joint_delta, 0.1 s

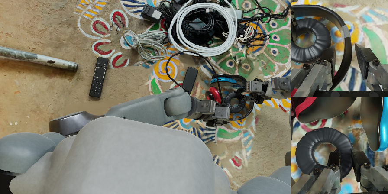R joints -33 57 -12 29 -7 41 -70, 372 -286 19, -12 63 -77, 98 17 -1, 15. L joints 48 -90 32 -58 7 15 27, 276 -274 35, 6 -71 -70, -100 -9 0, 28. Camera 73 -3 1373, 16 3 -99, 20 -98 0

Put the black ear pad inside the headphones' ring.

R500500500500500500500496 L500500499500498496500488
